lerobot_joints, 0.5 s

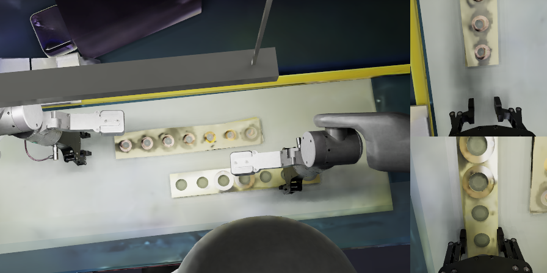R joints 82 50 -121 -119 46 49 17, 261 -126 18, -1 17 -98, 100 2 -1, 46. L joints -74 67 100 -99 -19 22 -55, 353 280 51, 0 -25 -97, -100 -1 0, 31. Camera 113 51 1118, 21 -2 -98, -9 -100 0
{"right_j1.pos": 81.9, "right_j2.pos": 49.7, "right_j3.pos": -120.9, "right_j4.pos": -119.0, "right_j5.pos": 46.3, "right_j6.pos": 49.0, "right_j7.pos": 17.2, "right_grip.pos": 66, "left_j1.pos": -73.6, "left_j2.pos": 67.1, "left_j3.pos": 100.3, "left_j4.pos": -99.0, "left_j5.pos": -18.5, "left_j6.pos": 22.4, "left_j7.pos": -55.3, "left_grip.pos": 43}

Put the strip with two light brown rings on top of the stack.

{"right_j1.pos": 84.3, "right_j2.pos": 43.8, "right_j3.pos": -115.8, "right_j4.pos": -116.0, "right_j5.pos": 51.2, "right_j6.pos": 52.9, "right_j7.pos": 19.3, "right_grip.pos": 55, "left_j1.pos": -73.6, "left_j2.pos": 67.1, "left_j3.pos": 100.3, "left_j4.pos": -99.0, "left_j5.pos": -18.5, "left_j6.pos": 22.4, "left_j7.pos": -55.3, "left_grip.pos": 42}
